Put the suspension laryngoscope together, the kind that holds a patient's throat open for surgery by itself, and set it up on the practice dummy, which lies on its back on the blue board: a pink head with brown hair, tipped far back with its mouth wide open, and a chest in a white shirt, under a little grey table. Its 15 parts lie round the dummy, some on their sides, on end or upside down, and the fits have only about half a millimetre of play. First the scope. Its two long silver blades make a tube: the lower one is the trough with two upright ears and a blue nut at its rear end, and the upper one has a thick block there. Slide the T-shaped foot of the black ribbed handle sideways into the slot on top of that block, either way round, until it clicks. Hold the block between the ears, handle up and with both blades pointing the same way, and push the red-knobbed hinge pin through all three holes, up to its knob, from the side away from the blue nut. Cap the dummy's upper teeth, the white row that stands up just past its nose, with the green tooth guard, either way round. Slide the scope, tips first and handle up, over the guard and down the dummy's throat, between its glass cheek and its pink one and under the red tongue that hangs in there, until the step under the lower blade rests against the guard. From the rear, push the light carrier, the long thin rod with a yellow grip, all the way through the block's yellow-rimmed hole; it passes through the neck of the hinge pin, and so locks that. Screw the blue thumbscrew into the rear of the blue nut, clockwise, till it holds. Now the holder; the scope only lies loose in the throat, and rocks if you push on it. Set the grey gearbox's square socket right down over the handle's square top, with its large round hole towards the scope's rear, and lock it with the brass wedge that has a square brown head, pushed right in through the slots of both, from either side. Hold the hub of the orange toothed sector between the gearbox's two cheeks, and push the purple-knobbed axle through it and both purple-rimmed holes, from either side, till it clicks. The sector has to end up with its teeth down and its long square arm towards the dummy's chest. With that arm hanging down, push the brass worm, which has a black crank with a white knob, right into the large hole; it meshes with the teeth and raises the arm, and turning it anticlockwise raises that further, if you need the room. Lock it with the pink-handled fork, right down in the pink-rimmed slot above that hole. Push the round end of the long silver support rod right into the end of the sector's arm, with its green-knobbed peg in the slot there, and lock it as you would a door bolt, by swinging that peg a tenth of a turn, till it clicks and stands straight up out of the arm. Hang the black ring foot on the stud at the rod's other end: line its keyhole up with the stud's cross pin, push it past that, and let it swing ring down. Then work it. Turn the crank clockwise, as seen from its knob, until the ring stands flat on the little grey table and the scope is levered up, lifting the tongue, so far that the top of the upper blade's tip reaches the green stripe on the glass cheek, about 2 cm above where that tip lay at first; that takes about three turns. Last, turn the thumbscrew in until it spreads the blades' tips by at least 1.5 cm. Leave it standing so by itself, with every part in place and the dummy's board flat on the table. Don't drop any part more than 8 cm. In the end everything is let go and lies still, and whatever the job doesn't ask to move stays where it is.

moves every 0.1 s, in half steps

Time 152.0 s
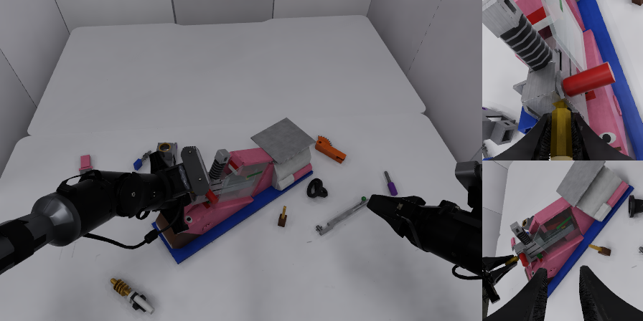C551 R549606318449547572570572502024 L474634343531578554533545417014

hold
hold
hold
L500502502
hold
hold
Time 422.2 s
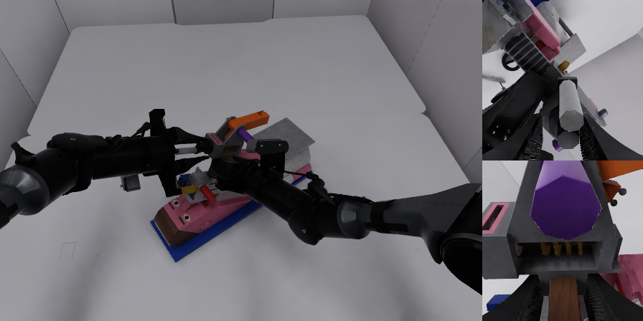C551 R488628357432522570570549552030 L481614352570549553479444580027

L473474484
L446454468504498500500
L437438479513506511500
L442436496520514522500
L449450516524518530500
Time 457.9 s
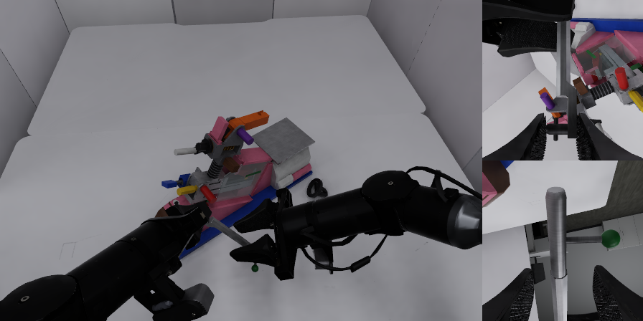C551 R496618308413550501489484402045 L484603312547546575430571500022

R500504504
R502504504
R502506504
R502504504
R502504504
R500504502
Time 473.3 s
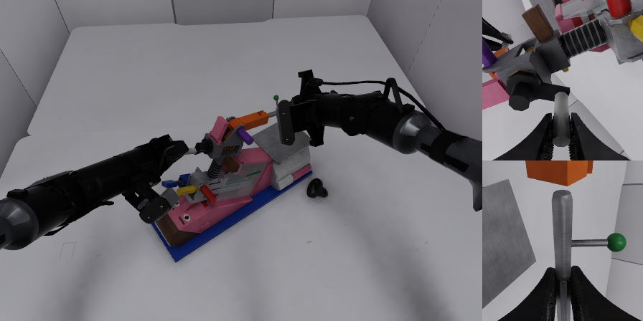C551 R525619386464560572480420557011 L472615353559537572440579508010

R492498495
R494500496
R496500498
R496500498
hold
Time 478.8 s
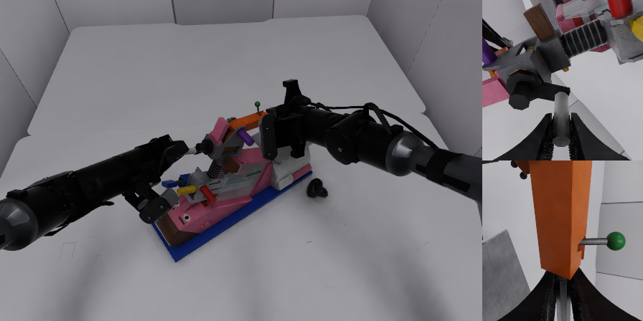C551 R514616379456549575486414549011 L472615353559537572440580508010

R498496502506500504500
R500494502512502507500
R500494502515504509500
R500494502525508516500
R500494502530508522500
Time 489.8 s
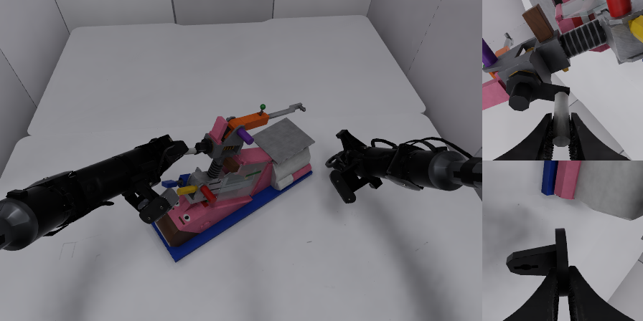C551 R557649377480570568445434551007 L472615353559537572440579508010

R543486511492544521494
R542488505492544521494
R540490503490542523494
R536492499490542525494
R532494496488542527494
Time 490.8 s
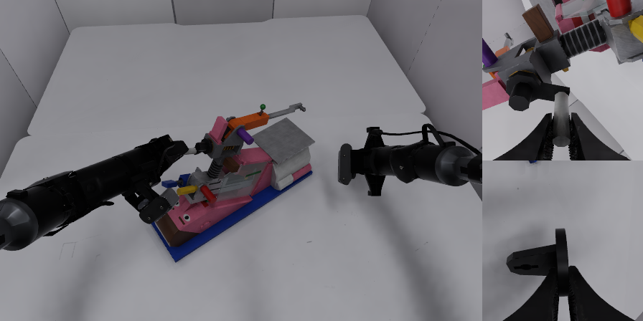C551 R567652375492578562500438578007 L472615353559537572440579508010

R503494486485532533494
R497492486485530535494
R493490485485530535495
R489486487487528537495
R483486489487528537495
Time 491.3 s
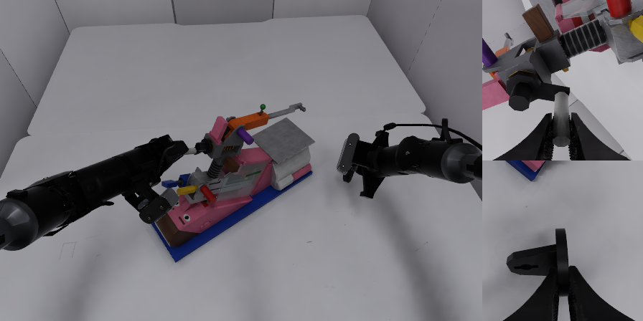C551 R565653372485583554534453581007 L472615353559537572440579508010

R479480492489526539495
R477478492489526539495
R472472496491524541495
R470468498493522542495
R468464502495520544495
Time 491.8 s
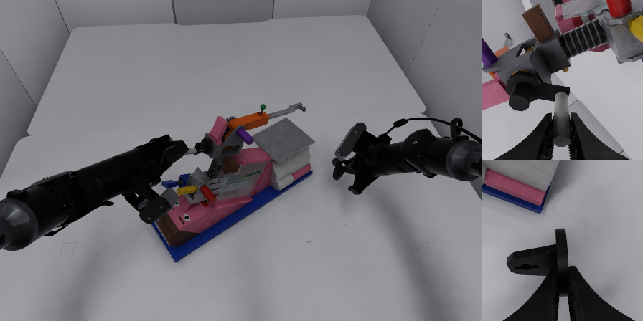C551 R560650370472581551559473576007 L472615353559537572440579508010

R468460504497520544495
R465452507496520546495
R465448509498518546495
R465442513500516546495
R465438515502516546495
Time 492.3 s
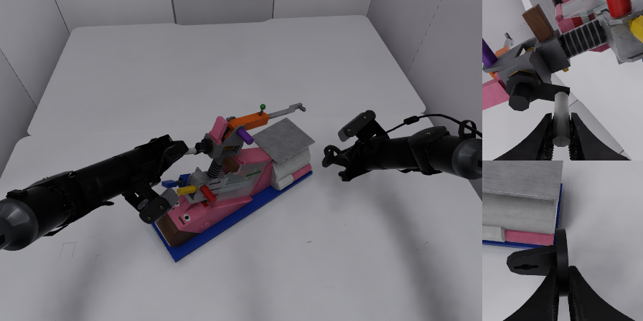C551 R553644372457573554575495566007 L472615353559537572440579508010

R466432519504516546495
R468426524504516546495
R472420528506516547495
R471416532508516549495
R473430534509510537495
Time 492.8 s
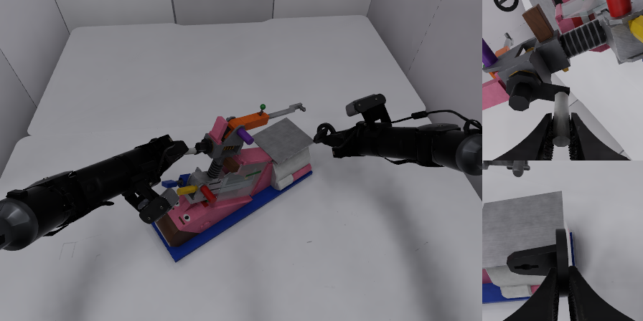C551 R547632378445557562581518555007 L472615353559537572440579508010

R475446532508506525495
R480466527507502515495
R482480521503500510495
R481486517501500508495
R481484515501500508495
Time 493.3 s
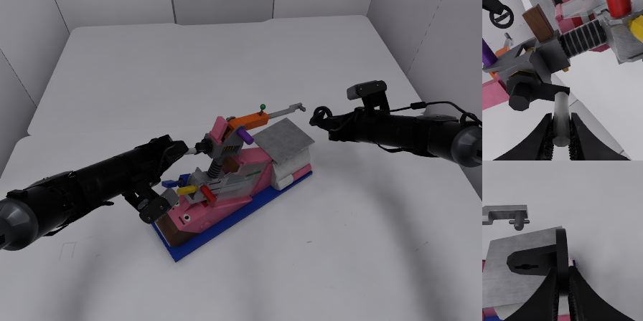C551 R545627384443550565581522553007 L472615353559537572440579508010

R481486513501500508495
R485486513501500508495
R485488513502500506495
R489488509502500506495
R492490503
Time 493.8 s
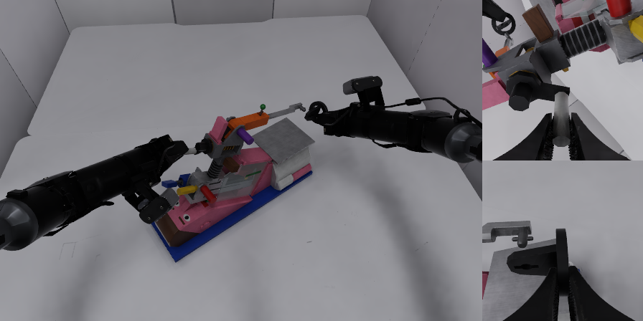C551 R542626386442549565581524553007 L472615353559537572440579508010

R494492502
R494492502
R494492502
R494492500
R496494500
R496496500
R496496498
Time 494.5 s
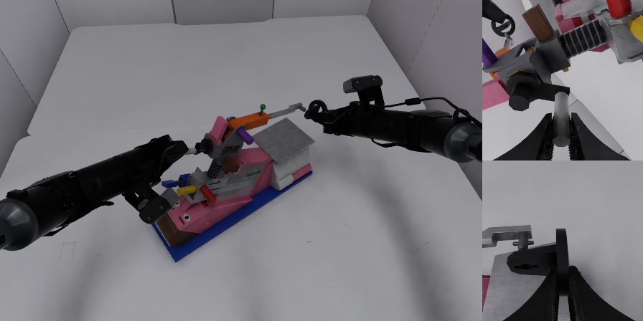C551 R542626386442548566581526553007 L472615353559537572440579508010

R498496498
hold
hold
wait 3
R496498504
R493498510500498498495
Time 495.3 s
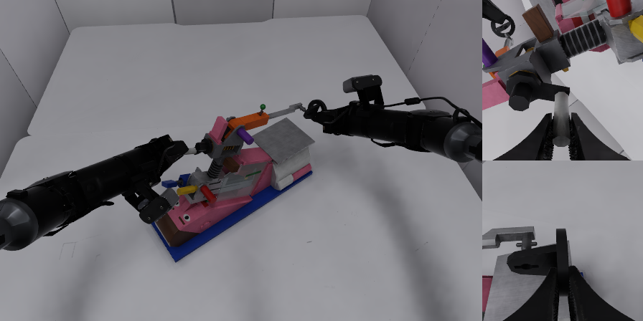C551 R541625386441547566581526553007 L472615353559537572440579508010

R491500509
R494506506
R496510502
R498510500
R500510500
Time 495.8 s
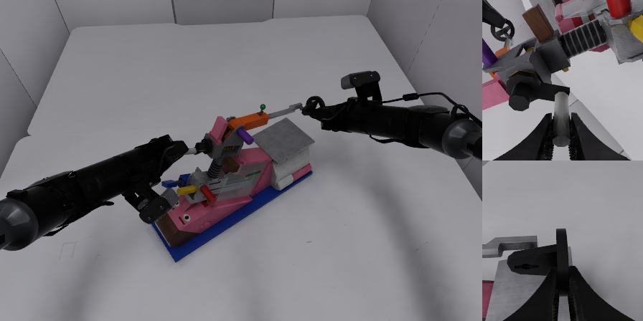C551 R541624387441547566580525554007 L472615353559537572440579508010

R500510500
R500510500
R500508500
R500504500
hold
hold
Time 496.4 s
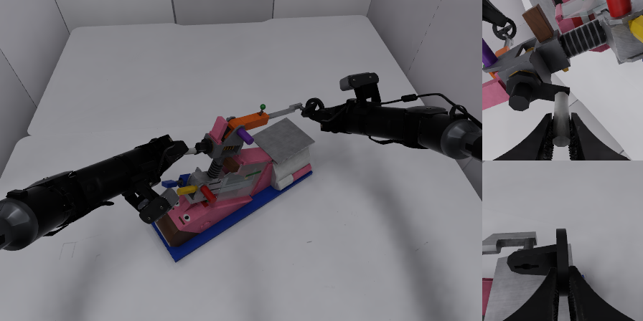C551 R540625387441548565580525554007 L472615353559537572440579508010

hold
R498502504
R495500508
R493500510
R495500512
R497500508
R500500504
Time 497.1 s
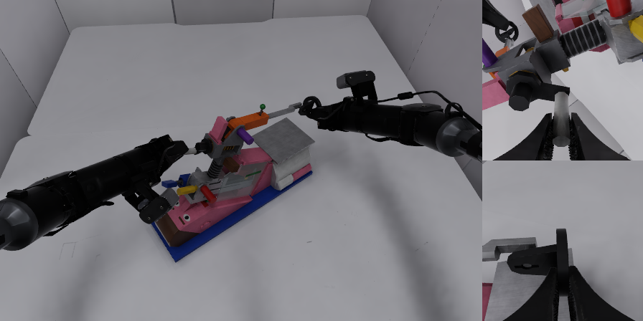C551 R539625389441548565580526554007 L472615353559537572440579508010

hold
hold
R498500506500498500495
R495500512
R491500513
R491498511
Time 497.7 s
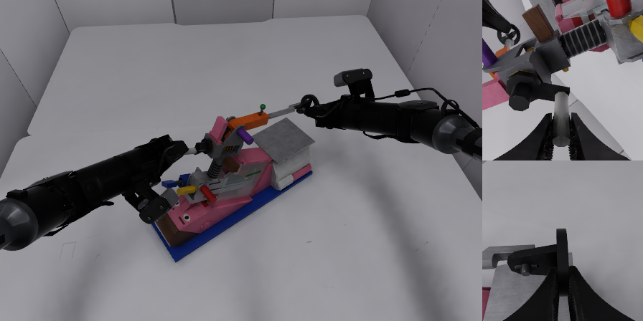C551 R538625391440548564580525555007 L472615353559537572440579508010

R495498508
hold
hold
hold
hold
R498502498491500511495
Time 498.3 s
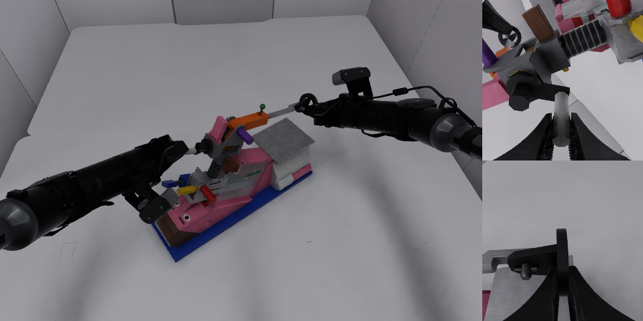C551 R538625391440548564579525555007 L472615353559537572440579508010

R498506498482500525495
R494508496473498534495
R493508491471496540495
R493508491471496542495
R493508491471498542495
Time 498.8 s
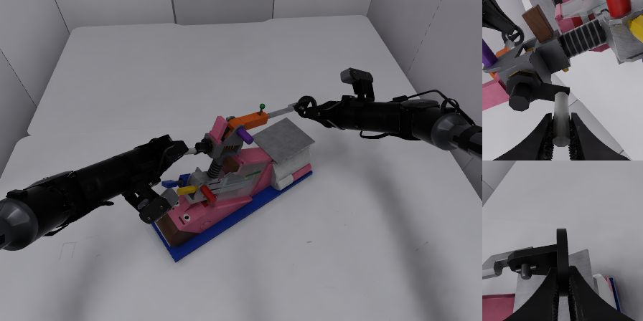C551 R536627391429543556570552548007 L472615353559537572440579508010

R491506491469498542495
R491504491469498542495
R491504491469498542495
R491504491471498542495
R491502491471498542495
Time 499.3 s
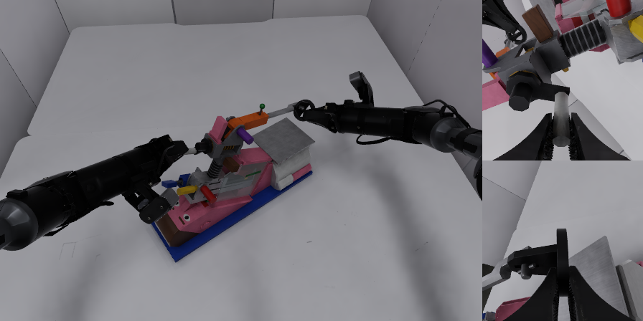C551 R535628390419533548552578534007 L472615353559537572440579508010

R493502491471498542495
R493502491471498542495
R493500491471498544495
R494498494480500531495
R498498496489500517495
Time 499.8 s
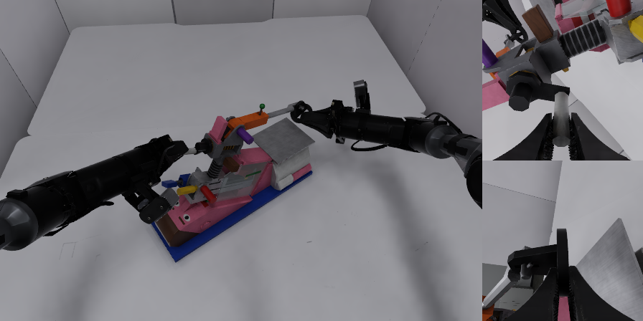C551 R533629388412521543531593519007 L472615353559537572440579508010

R500498498495500508495
hold
hold
hold
hold
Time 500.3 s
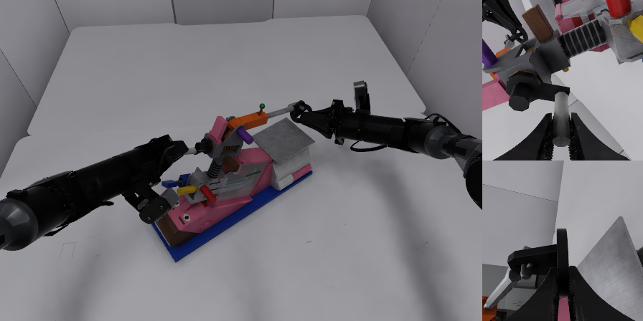C551 R533628388412519543529594517007 L472615353559537572440579508010

hold
hold
hold
R500500498502500500520
R500500498502500500520
R500500498500500498514
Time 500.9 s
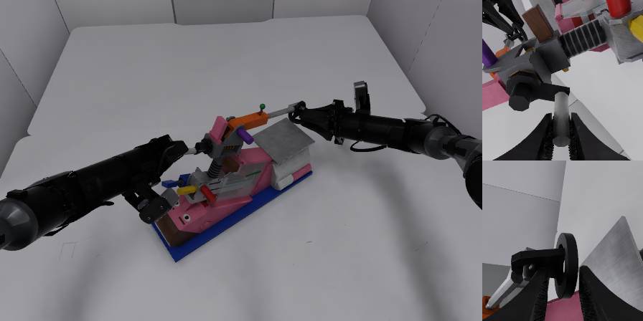C551 R533628388411518542528595517024 L472615353559537572440579508010

hold
hold
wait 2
R529492488
R554486476502500496500
R552484480
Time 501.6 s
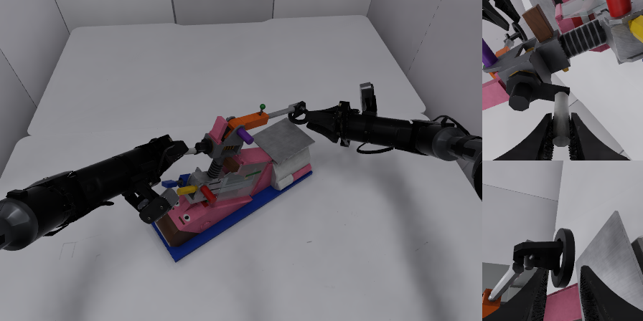C551 R537628386412520543529594516025 L472615353559537572440579508010

R537470457501498490500
R521456431495498484500
R497438409492498477500
R483430404492502473500
R478432402494506471500
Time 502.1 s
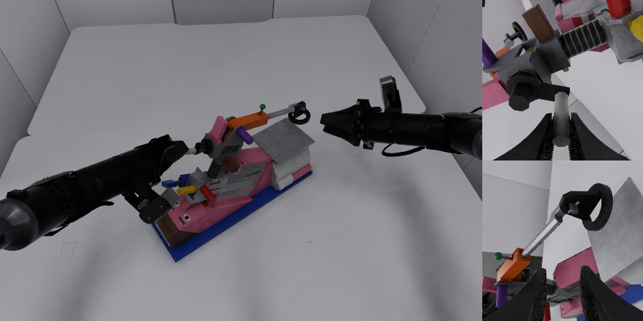C551 R540615370415532542540591513025 L472615353559537572440579508010

R476434398496510470500
R487448409500512474500
R496458419502514478500
R502466428503514482500
R507470430505514484500
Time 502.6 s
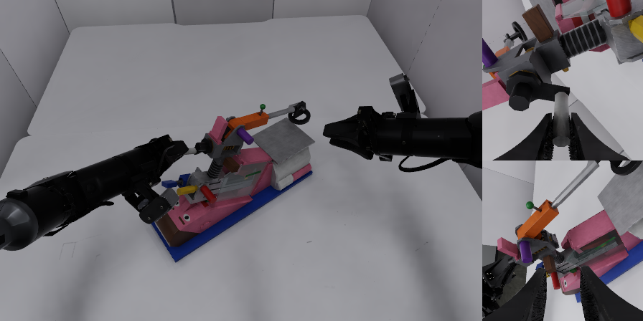C551 R537604351424544547555583511025 L472615353559537572440579508010

R512470429509516485500
R514472429509516485500
R518474429513518487500
R525476432515520489500
R529476432517520491500
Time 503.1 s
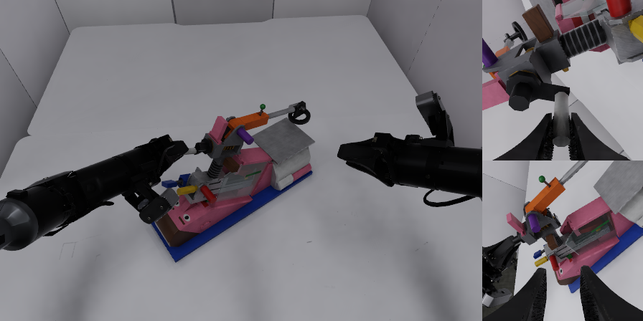C551 R539598333432547557563577511025 L472615353559537572440579508010

R533478432518522495500
R535480435520522498500
R535484442520520498500
R529486460516516497500
R526490470516514499500
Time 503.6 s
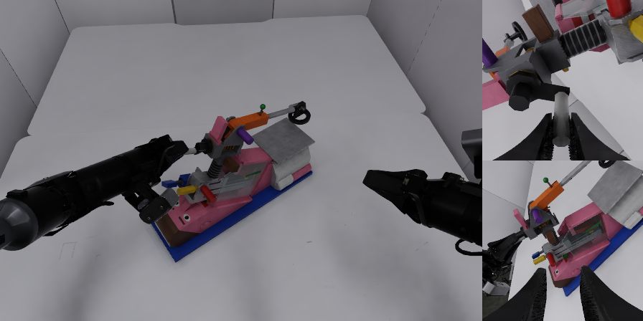C551 R545594320440540569566574513025 L472615353559537572440579508010

R526492476516512501500
R524492480516512503500
R519492483514510503500
R517490489512508503500
R517490491510508501500
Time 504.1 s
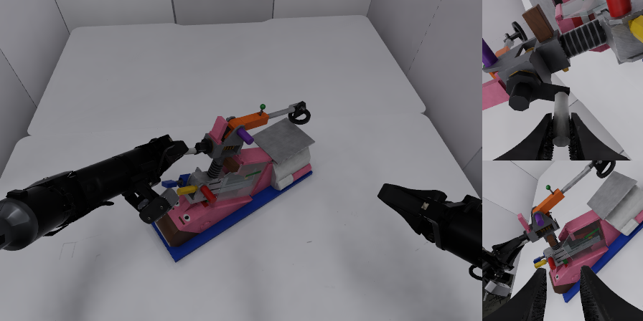C551 R548594314443534575565574516025 L472615353559537572440579508010

R515492493510508501500
R515492493510508501500
R515492493510508501500
R512492497508506501500
R510492503506504500500
